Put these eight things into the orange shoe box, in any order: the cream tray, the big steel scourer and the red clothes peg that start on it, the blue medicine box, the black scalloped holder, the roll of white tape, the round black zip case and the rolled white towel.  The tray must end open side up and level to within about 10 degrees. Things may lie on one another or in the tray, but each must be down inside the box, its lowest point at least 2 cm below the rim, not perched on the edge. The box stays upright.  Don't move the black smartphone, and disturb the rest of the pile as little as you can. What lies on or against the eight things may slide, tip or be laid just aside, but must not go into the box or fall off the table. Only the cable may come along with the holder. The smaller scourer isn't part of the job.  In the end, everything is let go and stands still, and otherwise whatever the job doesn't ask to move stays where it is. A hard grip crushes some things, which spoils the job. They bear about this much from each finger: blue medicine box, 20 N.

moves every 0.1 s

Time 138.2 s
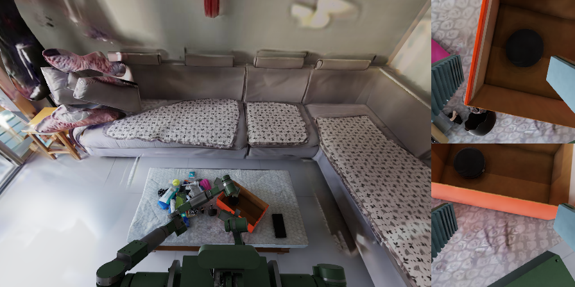C547 R535777361525584547589499454086e549776281 L524780402513596523586500449075e449744348

R440505504499483501500e498496515 L450504501499525501489e446511510
R440505504500483500500 L452503500499525501492
R441505504500484500500 L453502500499525501490
R441505504499484500500e503492537 L451503501499525501492
R441505504499484499500e504489544 L453503500499525501490
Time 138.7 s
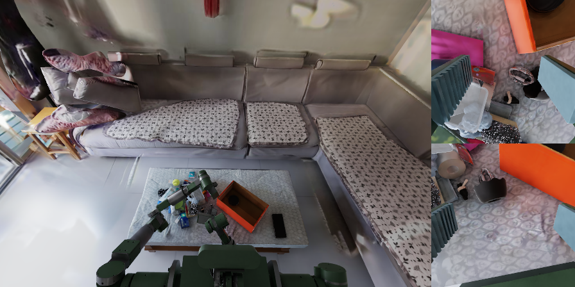C547 R502780363509585552599500484086e548772293 L499782402520597512550500414058e422748352

R441503505500483499500 L452503500499525501492e460501499
R442504505500483500500 L451503501499525501490e462500498
R443505505500484500500 L452503500498525501492
R454511507500485499500e504475545 L453502500499525501490
R465517509500486499500e503483528 L452502500499525501492
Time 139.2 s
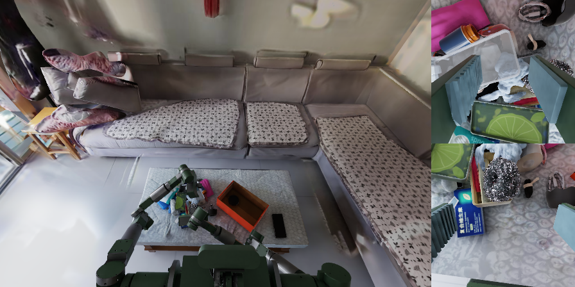C547 R472784366493585551599500514086e549762315 L474783402522598500502499400042e402746352

R480520508500490500500 L457507499499525501492
R492523505499493499500 L462511499499525501493
R498513503500497499500 L475517499499520501500
R502504501 L487521498499515500500
R503501500 L495513498499508500500
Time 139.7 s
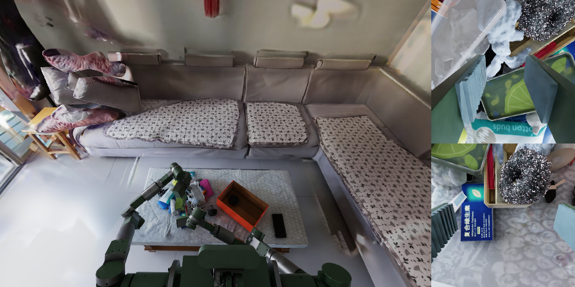C547 R467791368488586550597500523086e551762317 L460790401519598491465498406035e392743351

R502501500e503498506 L499503500
R502501501e503497506
R503501501
hold
hold
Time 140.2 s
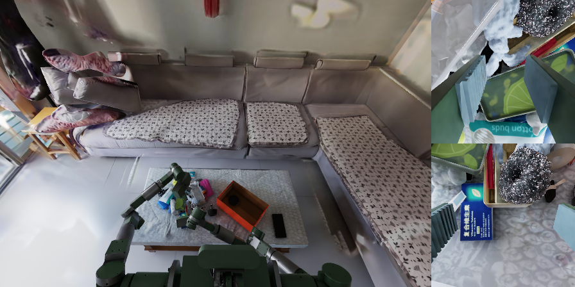C547 R468791368489586550597500523086e552761318 L459791401518598490464497407035e392744351

hold
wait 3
R500510506 L504509500
R499519512499499500500 L508518500500499500500
R499525515 L508520500
R499528517500499500500 L508520500500498500500
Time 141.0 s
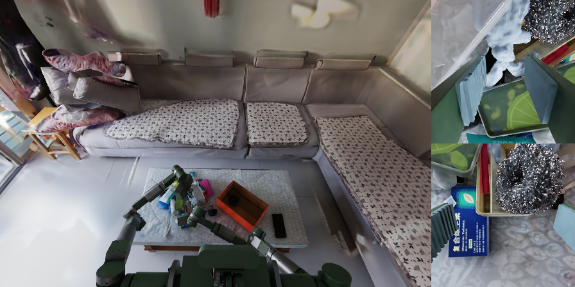C547 R468799373488586550597500523086e553762319 L462797402519598491466498406035e394746350

R499523513 L506516499
R500517509 L504513499
R499515508 L503512499
R498513508 L503512498
R499507504500499500492 L502507499500500500492
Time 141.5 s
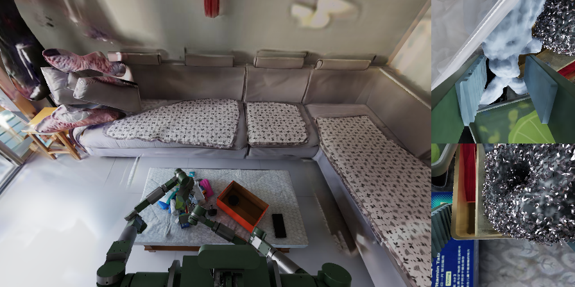C547 R468808378488586550597500523084e554763319 L464804401519598491467498406033e395749348

R500502500500499500492 L500501500500500500492
R500500500500500500484 L500500500500501500484
R500500500500500500484 L500501500500501500484
R500500500500500500484 L500500500500500500485
R500500500500500500492 L500500500500500500487
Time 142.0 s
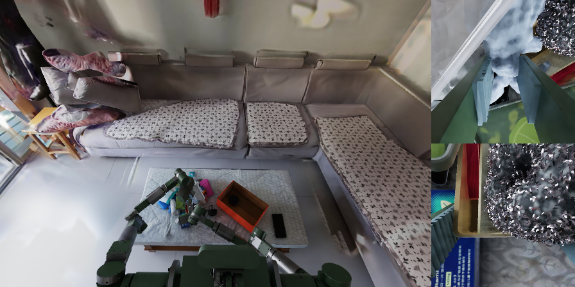C547 R467809378488586549597500524073e554763319 L464804402519598491466498406022e396749349

R500500500500500500492 L500501500500500500492
R500500500500500500492 L500500500500500500492
R502499493 L499497498494503499492
R504499485 L499494496487505497490
R505500483 L500493498490505497490
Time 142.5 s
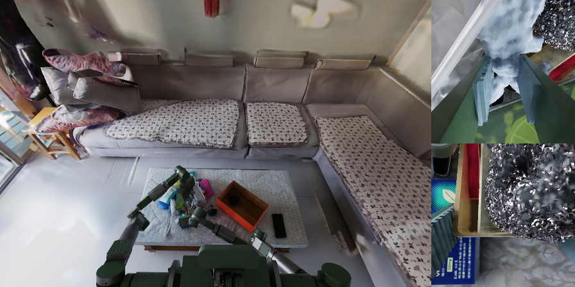C547 R468808374487586549597500525073e555765317 L465803400520596479461488409021e398746351

R505500483 L500495500494503498490
R506499479 L500498500497502499490
R508499476e503514482
R509496477e503513481
R509492478
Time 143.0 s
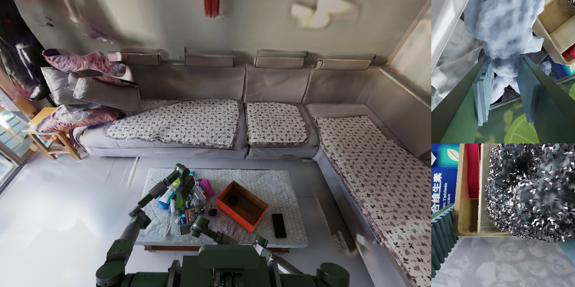C547 R471807362487586549597500524073e557770311 L464803399521594474459484410021e400744352

R508479486
R507469493
R506471497
R505476498
R503488499
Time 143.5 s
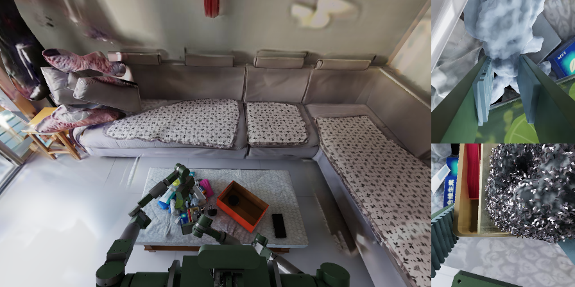C547 R475794359488586550597500524073e557769312 L464803399521594474459484410021e400744352

R500498500
hold
hold
hold
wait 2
R510494504499503500490
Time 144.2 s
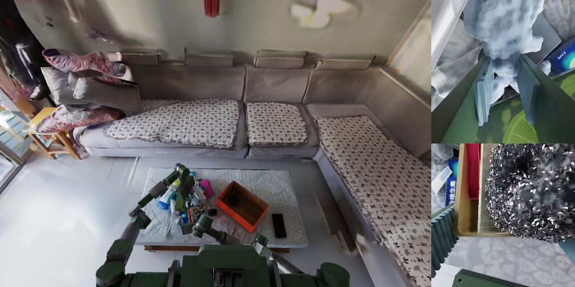C547 R476793359488586549597500523073e557769313 L464803399521594474459484410021e400744352

R521487507499507500490
R534480512498512500490
R543476516498515500490
R550476519498518501490
R555479519497519501490
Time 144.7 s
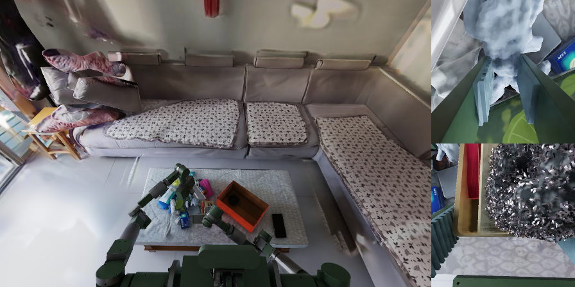C547 R497782366500588547600501498073e562768318 L464803399521594474459484410021e400744352

R557486521497520501490e520497519 L500501495500510500490
R558491521496521501490e522499517 L501502490500521500490
R560494522497520500490 L501502489500524500490
R559496521497520500490 L501501489500524500490
R560497521496521500490 L502503491502523500490
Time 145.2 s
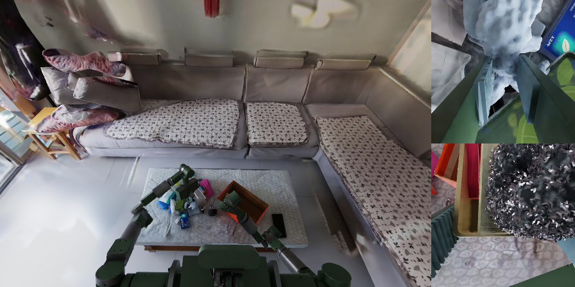C547 R529778377516591538592500460073e573768325 L464803395510595469428485432021e403743354

R560496521497521501490 L502504492505522499490e506510495
R555502520497520501490 L501507494509520497490e496519488
R551509518497520501490 L501510495512519495490
R530527510498511501490 L500506497507511497514
R512542504 L498503498501502500511
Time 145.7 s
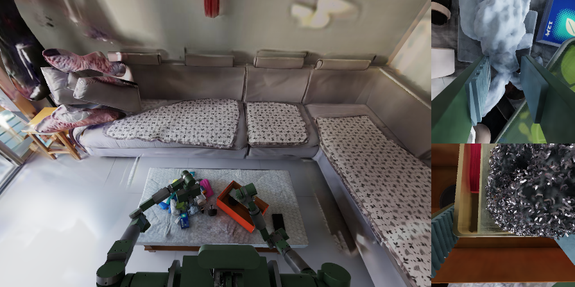C547 R553784385524593529576500435073e581771324 L464806392506598480410496456030e401748350

R504547500e503522469 L500500500e505509495
R502546498e498520468 Le507510494
R501538497
R500529498
R500521499
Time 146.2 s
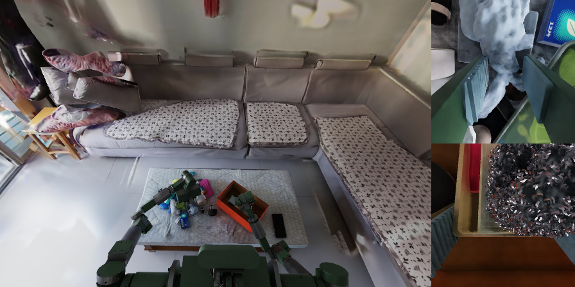C547 R553804385524593528576500436073e582780312 L465807392506598480410496456031e402750349

R500516499
R500508500500500500514
R501502500500500500513e496501496 Le502505497
R500500500500500500505e496501497 Le502505497
hold
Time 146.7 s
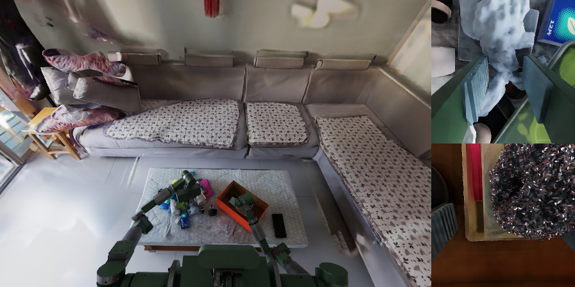C547 R554807385525593528576499435086e582781310 L465807392506598480411496455031e403751349

hold
hold
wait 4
R501489499 L499488500
R501478499500501499500 L499476499501501499500
R500465501 L496461499
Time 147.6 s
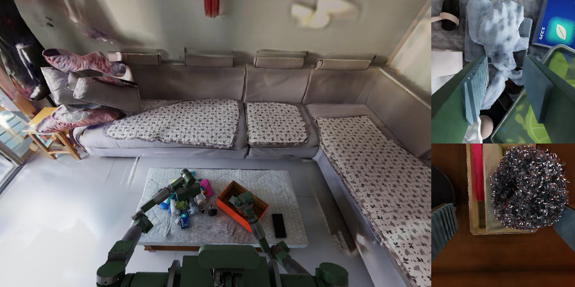C547 R554801384525593527576498435086e581779313 L464800392506598481410497456031e402750349

R500455501 L493451497
R492455500500496500500e482484517 L489464496501490501500
R485458499499491500500e479483515 L485480494501480502500
R482474498498483500495 L482489492501476502507
R482489499497476499495 L481494491501475503507e475503491
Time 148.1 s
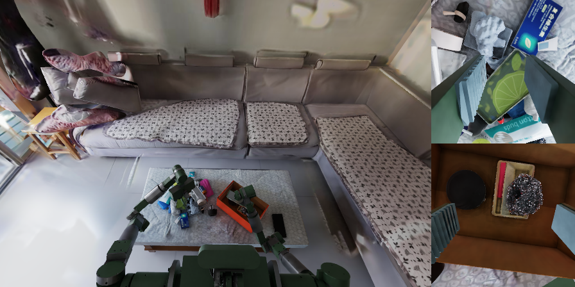C547 R547782384520593530587497451082e575772321 L457785389509598484427496431036e396748349

R481496498497474499495 L479497489501475503507e471501490
R480498497497474499500 L477498489501475502505
R478499496497474498495 L477498489501475502506
R477500497497474498500e497498501 L477499489501474503505
R477500497497474499495e497498501 L477499489501474503506e472500487
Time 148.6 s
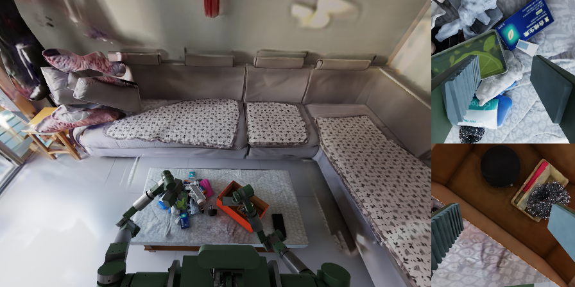C547 R536781382508595531600492500075e576771323 L445783383511599491470495405048e384752342

R477500496497474499500 L477499489501475503505e469495488
R477500497497474499495 L474499489501475503507
R477500497497474499500 L476499489501475503505
R477500496497474498495 L476499489501474503506
R477500496497474498500 L477498489502474503505e473494486
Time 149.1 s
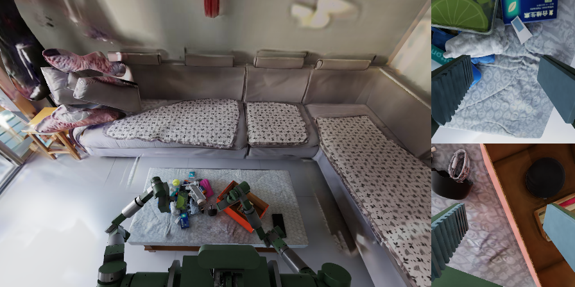C547 R523781380495597525586491550067e576767327 L432782377508600498519497402060e372753334

R478500497497474499495 L477499489501475503506e470489488
R477500497496474499500 L475499489501475503505
R477500496496474498495e502485517 L477498490501477502505
R477500496497474498500e502484517 L480499490501479502500e480493489
R477499497498474499495 L489500495501488502500e482487496
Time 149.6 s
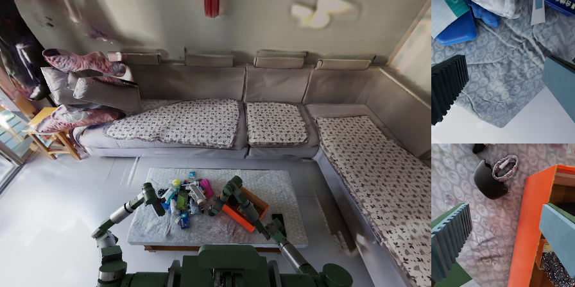C547 R511782378488598514551494586059e575761334 L421782372503600503558501419068e361750328

R477499496497474499500 L497499499
R480502497497474498500
R483506497497474499500
R491513498497476499500 Le491488501
R498519499497478498500 Le489486502
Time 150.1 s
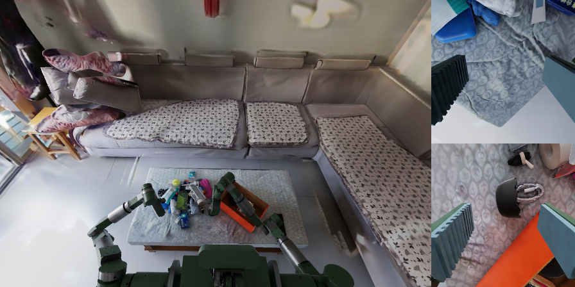C547 R502786377486599501503499600057e573755338 L421781372503600503559501419068e358746328

R500512500498488499500
R500503501
hold
hold
hold
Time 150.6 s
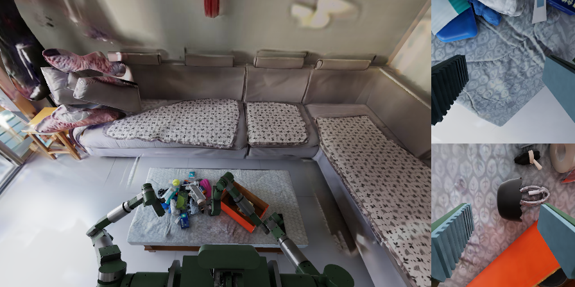C547 R502788377487599499497501600057e574755339 L421781372503600504559501419068e357745329

hold
hold
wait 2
R500510501500498500500
R500520503500496500500
R501524503500496500500
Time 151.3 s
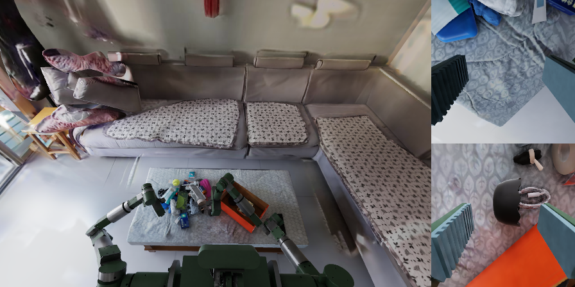C547 R502793378487599499493500600057e575756338 L421781372503600504559501419068e357745329

R501525503500496500500
R500522502
R499518500
R498516499
R498516500
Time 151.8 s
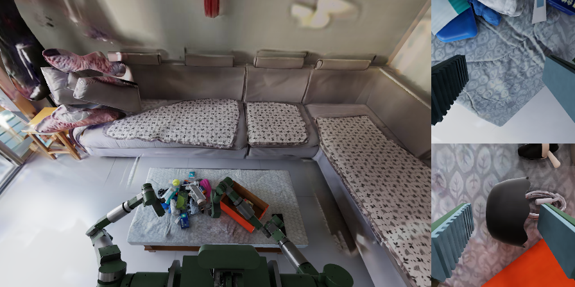C547 R502804379486599498490500600057e576760336 L421781372503600503559501419068e357745329

R499509500500500500494
R500502500500500500494
R500500500500500500488
R500500500500500500488
R500500500500500500488
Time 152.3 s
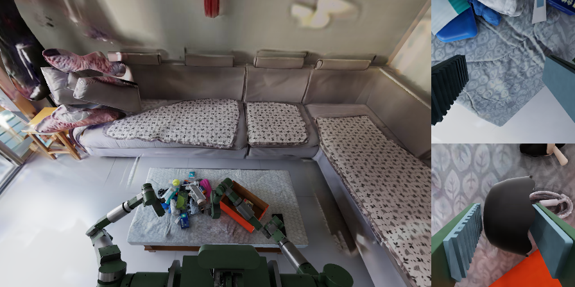C547 R502805378487599498490501600040e576760335 L421781372503600503559501419068e357745329

R500500500500500500488
R500500500500500500488
R500500500500500500488
R500500500500500500488
R500500500500500500494
